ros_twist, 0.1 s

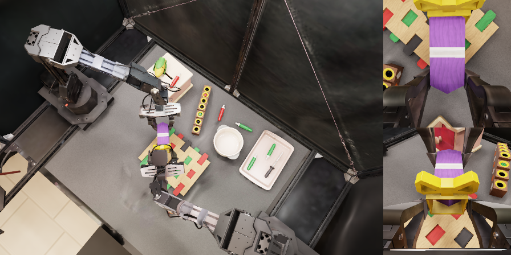R 34 46 103, 63 56 -53, 67 -74 0, 48. L 104 104 102, -24 -23 -94, -65 76 -2, 42. Camera -63 -174 1107, 22 18 -96, 61 -79 -1

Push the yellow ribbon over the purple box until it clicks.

right_twist: {linear: {x: 0.015, y: 0.016, z: 0.004}, angular: {x: 0.00, y: 0.00, z: 0.00}}
right_gripper: {position: 0.006}
left_twist: {linear: {x: 0.002, y: 0.004, z: -0.001}, angular: {x: 0.00, y: 0.00, z: 0.00}}
left_gripper: {position: 0.000}
